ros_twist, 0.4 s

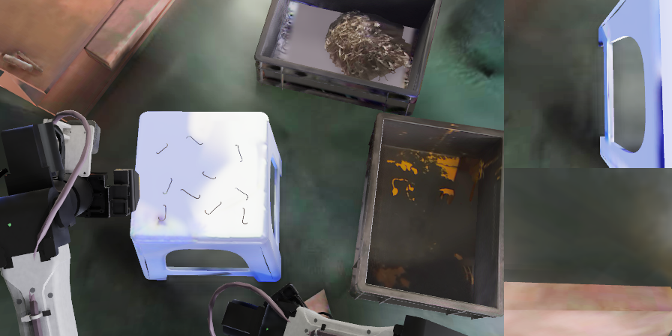R 88 -64 21, 14 -22 -96, 82 57 -1, 94. L 273 266 298, 46 -3 -89, -2 -100 2, 94. Camera 9 5 1102, 34 3 -94, 1 -100 -3

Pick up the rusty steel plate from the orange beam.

right_twist: {linear: {x: -0.003, y: 0.001, z: 0.000}, angular: {x: -0.01, y: 0.00, z: 0.02}}
right_gripper: {position: 0.090}
left_twist: {linear: {x: 0.000, y: 0.000, z: 0.000}, angular: {x: 0.00, y: 0.00, z: 0.00}}
left_gripper: {position: 0.094}
